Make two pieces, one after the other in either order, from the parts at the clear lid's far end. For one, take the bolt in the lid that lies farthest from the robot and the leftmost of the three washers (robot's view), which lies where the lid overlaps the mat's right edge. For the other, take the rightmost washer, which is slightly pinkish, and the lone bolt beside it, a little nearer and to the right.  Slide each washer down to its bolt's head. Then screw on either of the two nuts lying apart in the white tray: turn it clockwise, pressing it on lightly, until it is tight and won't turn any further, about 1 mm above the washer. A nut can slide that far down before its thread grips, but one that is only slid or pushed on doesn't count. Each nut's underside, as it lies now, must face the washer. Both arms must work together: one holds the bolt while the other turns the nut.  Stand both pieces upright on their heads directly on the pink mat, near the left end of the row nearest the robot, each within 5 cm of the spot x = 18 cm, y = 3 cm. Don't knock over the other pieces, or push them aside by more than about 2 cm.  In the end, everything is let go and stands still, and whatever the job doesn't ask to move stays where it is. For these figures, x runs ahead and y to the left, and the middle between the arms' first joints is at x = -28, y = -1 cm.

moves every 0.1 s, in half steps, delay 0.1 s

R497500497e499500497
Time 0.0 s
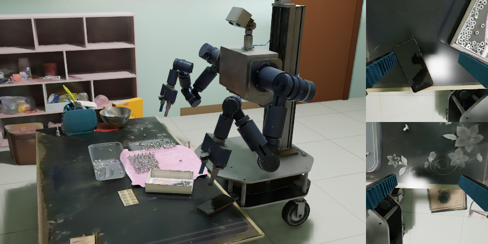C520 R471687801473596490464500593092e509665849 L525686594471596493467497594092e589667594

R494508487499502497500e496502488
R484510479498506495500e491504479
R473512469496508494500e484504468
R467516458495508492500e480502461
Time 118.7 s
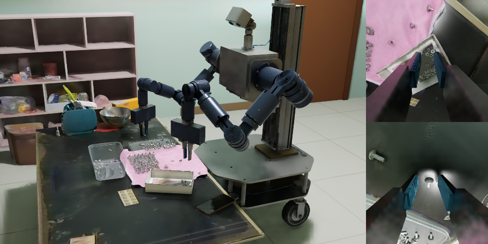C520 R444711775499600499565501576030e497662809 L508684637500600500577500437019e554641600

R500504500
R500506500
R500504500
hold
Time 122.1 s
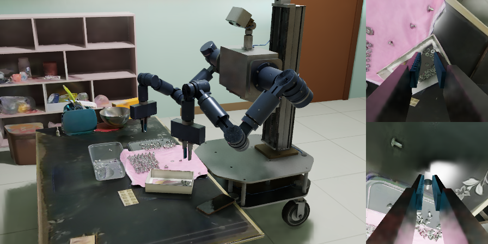C520 R446703766500600498574501568012e494658804 L508684637500600500577500437019e554641600

R517500436499520497490e495486473
R521500433498522499490e498486471
R524500430498522499490e499486470
R528500429499524497490e499482468
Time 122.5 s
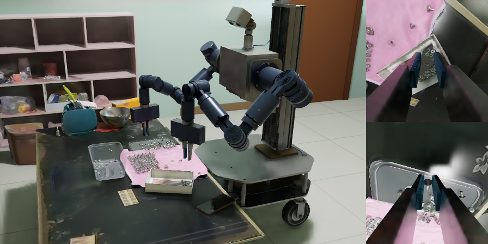C520 R450703751501600497584501554012e493654798 L508684637500600500577500437019e554641600

R531500428499526497490e500480466
R533500429501526498490e501480464
R535500430501528498490e502478465
R536500432501530498490e504480465
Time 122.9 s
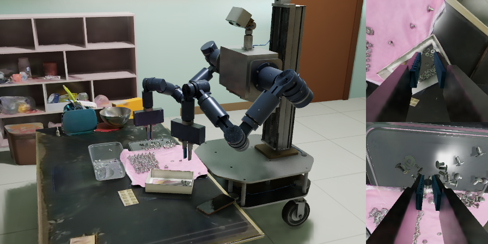C520 R457703736502600496594499535012e493650790 L508684637500600500577500437019e554641600

R536500437501532498490e504480465
R538500439501532498490e506478468
R539500442501532498490e506478466
R537500447502534501490e508478467
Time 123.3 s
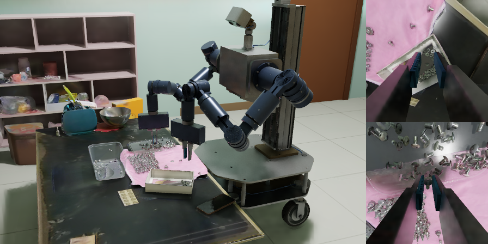C520 R465703722503600496600497509012e494645783 L508684637500600500577500437019e554641600

R535502451502534501490e507478469
R533502452502532501490e509478469
R531500458502532501490e511478470
R529500462502530501490e510480474
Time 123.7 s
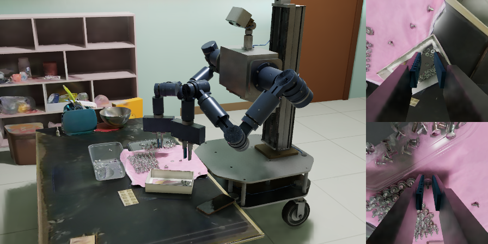C520 R473704711502600497598498482012e496641776 L508684637500600500577500437019e554641600

R526502465500530500490e510480474
R524500469500528500490e510484478
R522500474501526503490e510484478
R517500477501524503490e509486482
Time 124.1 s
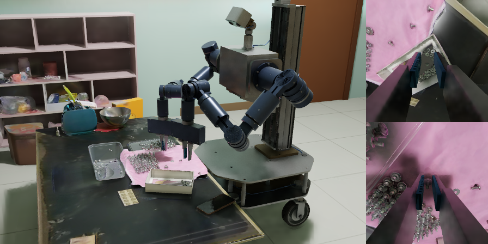C520 R478704704501600498591498460012e498637771 L508684637500600500577500437019e554641600

R514500480500520500490e509486482
R513500483499518502490e507490486
R509500486501514503490e506492489
R505500491500508500490e505492491
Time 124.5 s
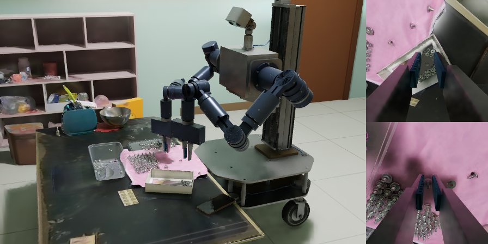C520 R482704700499600498584499446012e500634768 L508684637500600500577500437019e554641600

R504500495500504500490e501498496
Re501498498
hold
hold
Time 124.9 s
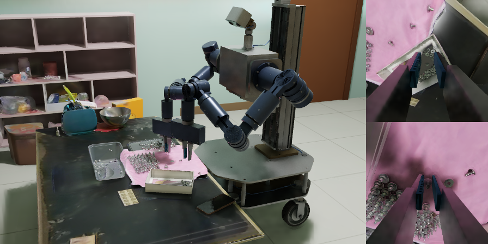C520 R482704699499600498583500444012e500633766 L508684637500600500577500437019e554641600

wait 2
R500506500
R498512499
R500512500
R502512501
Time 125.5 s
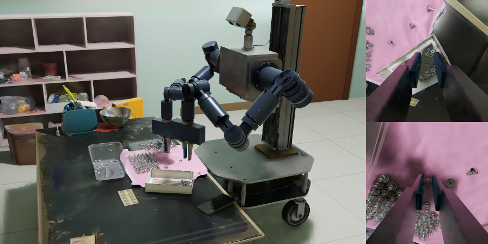C520 R482706699499600498582500443012e501633766 L508684637500600500577500437019e554641600

R500512500
R500510500
R500508500
R500506500
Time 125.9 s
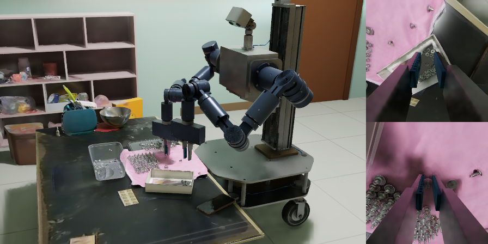C520 R482708699499600498582500443012e501634766 L508684637500600500577500437019e554641600

R500506500
R500508500
R500506500
R502506501
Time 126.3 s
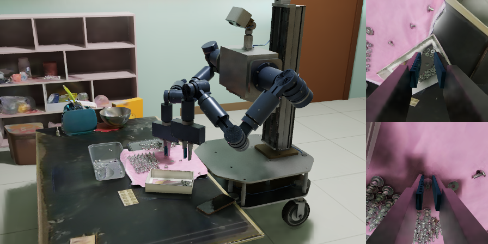C520 R482709699499600498582500443012e501635766 L508684637500600500577500437019e554641600

R500506500
R500504500
R500504500
R500506500
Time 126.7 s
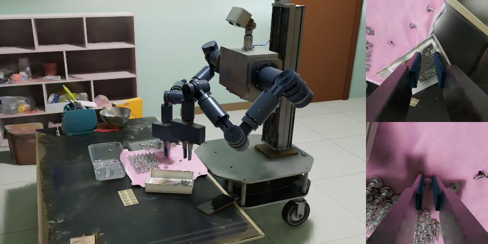C520 R482710699499600498582500443012e502635766 L508684637500600500577500437019e554641600

R502504501
R502504501
R500504500
R500504500
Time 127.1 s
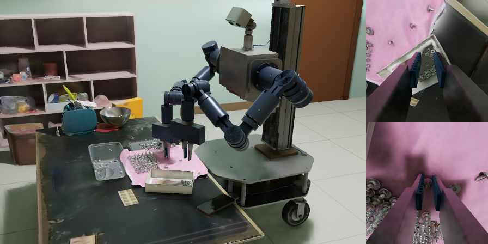C520 R482711699499600498582500443012e502635766 L508684637500600500577500437019e554641600

R500506500
R500506500
hold
hold
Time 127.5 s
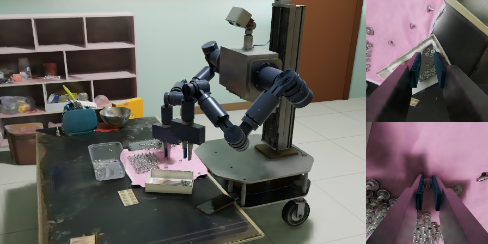C520 R482712699499600498582500443012e502636766 L508684637500600500577500437019e554641600

hold
hold
R500500500500500500514
R500500500500500500512
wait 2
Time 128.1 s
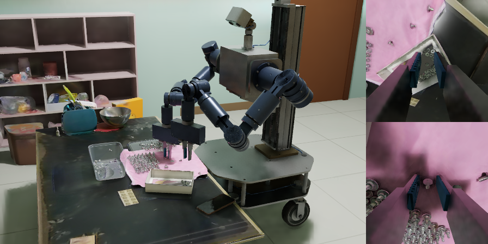C520 R482712699499600498582500443024e502636766 L508684637500600500577500437019e554641600

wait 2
R500488500
R500476500
R500472500
R498472499
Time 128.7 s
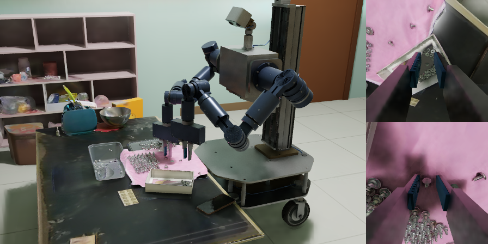C520 R483709699499600498583500444024e502635766 L508684637500600500577500437019e554641600

R498480499
R500492500
hold
hold
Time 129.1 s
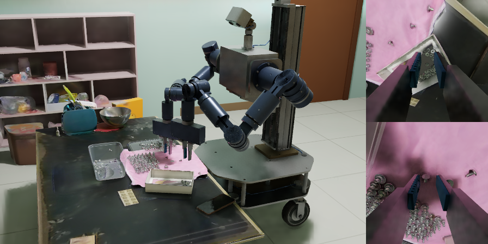C520 R483706698499600498583500444024e501633766 L508684637500600500577500437019e554641600

hold
R500498500500456500500 L502500501500490500506
R500498500499410502500 L502500501500478500506
R497498501501402503500 L503498503500476500500
R497500501501404503500 L503498503500476500500
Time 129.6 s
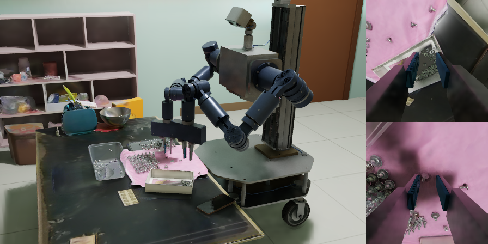C520 R483705698499600498599500486024e500633767 L508684637500600500584500445025e554642600

R500498500501404503500 L502498501500476500500
R500498500501402503500 L502498501500476500500e498492495
R500498500502402501500 L503498503500474500500e497490490
R500498500502402501500 L504498501500476500500
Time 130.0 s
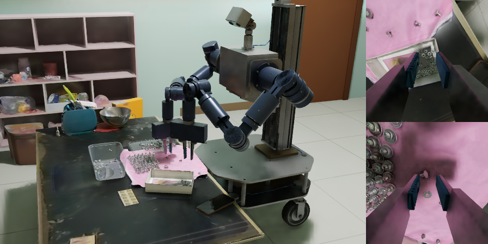C520 R483705699499600498580502560024e498631767 L509684638500600500593500463025e554642601

R498498499499404502500e499502502 L502498501500476500500
R498500499499404502500e501506503 L501498503500476500500
R500500500501402503500 L503498503500476500500
R500498500501402503500 L504498501500474500500e498490493
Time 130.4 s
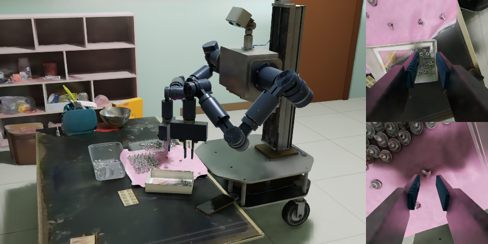C520 R482705698499600498514503599024e498630767 L509683638500600499598500482025e554642601

R499498502501402503500 L504498501501476498500e498488489
R499498502501404503500 L502498501500476500500
R499500502493444512500 L501498503500474500500
R499500502482484521500e480562561 L501498503500476500500
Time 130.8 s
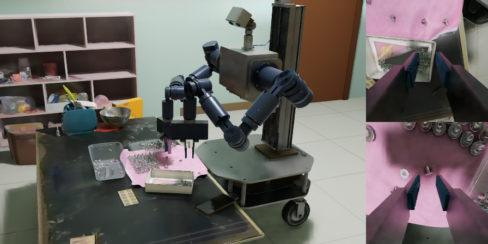C520 R483704698495600494443502582024e496632771 L510683639500600500600500504025e554642601

R498502506478490524500e491574565 L504498501500476500500e498492493
R498504506478492524500 L504498501500476500500e498488489
R498504506479490522500 L502496501500476500500
R500502506479490522500 L501498503500476500500
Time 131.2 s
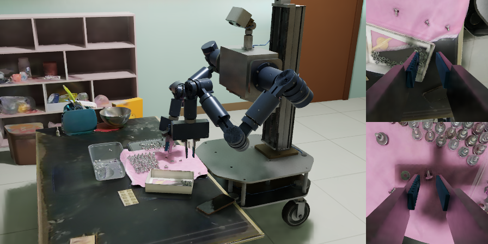C520 R482704698480596479438504578024e493642782 L510683639500600500598500521025e554642601

R500502506478492524500e508552558 L503498503500476500500
R500504506478490524500e513550558 L504498501500476500500e498492493
R502504505479490522500 L502498501500476500500e498488489
R500504504479492522500 L502498501500476500500
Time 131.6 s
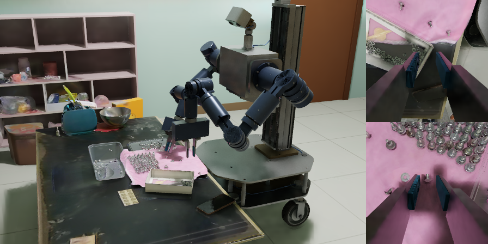C520 R482704699466586461431505572024e494652795 L511682639500600500592500540025e553642601

R500504504478492524500 L503498503500474500500
R502504505478490524500 L504498501500474500500
R500504506478490524500 L504498501500476500500e498492493
R500504506478492524500 L501498503500476500500e497488490
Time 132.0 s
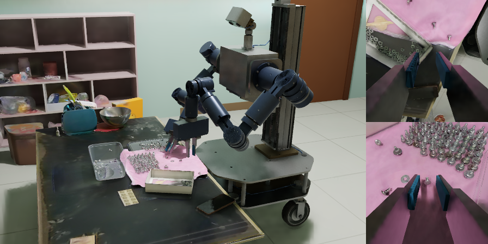C520 R482704700455570445426504567024e496659807 L512682640500600500582500558025e553642601

R502504505479492522500 L502498501500478500500
R501504503480492520500 L502498501500480500500
R501504503487496512500 L502498501500486500500
R501504503490498509500 Le498488489
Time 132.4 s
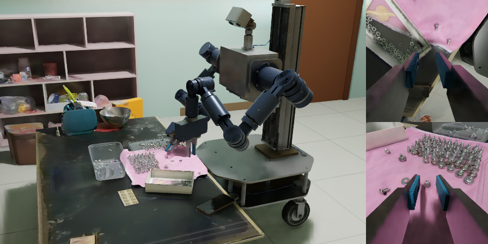C520 R483704701448553433422502562024e501664818 L512681640500600499571500570025e553641601

R501504503489498511500 Le497484486
R501504503491496512500
R502504501490496509500
R499504502493498508500
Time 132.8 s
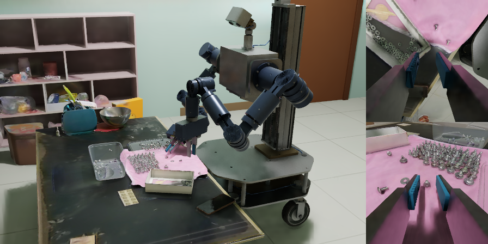C520 R483705701446543427420501560024e504666823 L512681640500600500570500571025e553640599

R499504502495500507500
R500504500494500504500
R502506501494498504500
R502506501493498506500 Le498490493
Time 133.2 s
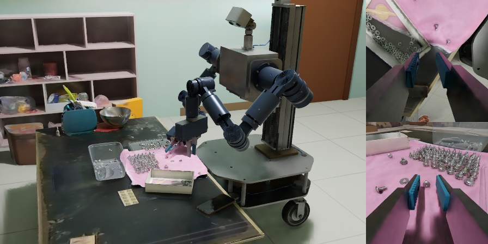C520 R483706701445538426420501560024e505667824 L512681640500600500570500571025e553640599

R500504500493500506500 Le498490493
R500504500494500504500e498500499
R502504501494500504500e496498499
hold
